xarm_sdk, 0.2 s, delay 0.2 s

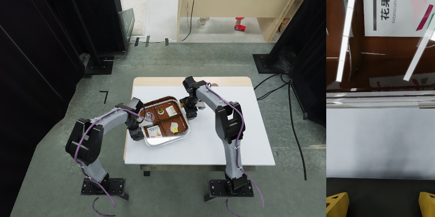R 402 -108 51, -1 21 -98, -94 -34 -6, 69. L 284 158 40, 3 -16 -99, -94 -35 2, 69. Camera -131 5 982, 51 2 -86, 1 -100 -1
right.set_servo_cartesian([402.4, -107.8, 50.9, -176.2, 11.6, -69.2])
right.set_gripper_position(632)
left.set_servo_cartesian([283.6, 158.4, 40.4, 178.6, -9.2, -69.6])
left.set_gripper_position(627)

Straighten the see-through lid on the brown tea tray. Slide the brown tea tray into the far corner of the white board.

right.set_servo_cartesian([377.6, -111.3, 46.0, -180.4, 11.5, -88.3])
right.set_gripper_position(621)
left.set_servo_cartesian([335.1, 170.1, 45.3, 179.9, -11.2, -88.3])
left.set_gripper_position(622)
